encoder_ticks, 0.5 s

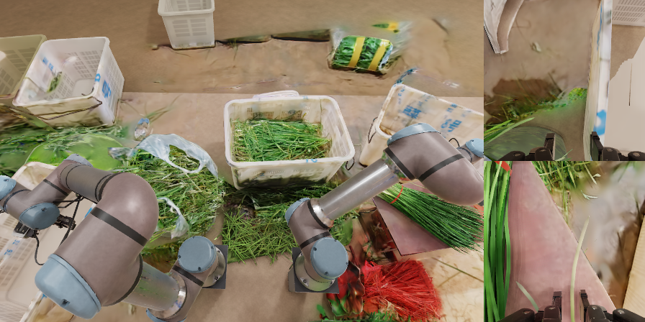R joints 23 -43 80 -127 -90 42, 409 -819 349, 0 0 -100, 95 -31 0, 20. L joints 154 -83 110 -117 -90 75, 99 720 539, 0 0 -100, 17 98 0, 39. Camera -174 49 1438, 54 3 -84, 3 -100 -1
2314,1557,2963,603,1029,2527,20,3801,1105,3296,719,1028,2900,39

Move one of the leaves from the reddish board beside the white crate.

2315,1560,2968,596,1029,2533,20,3801,1105,3296,719,1028,2900,40
